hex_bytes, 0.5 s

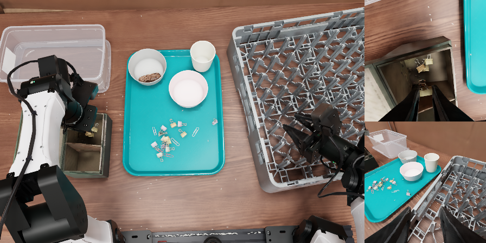R 260 702 219, -62 40 67, 74 1 67, 39. L -273 786 244, -1 100 4, 98 2 -21, 18. Camera 906, -1 95 30, 100 1 0

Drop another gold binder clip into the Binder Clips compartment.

80080080080080080092F8027F180C8018087EDDA7
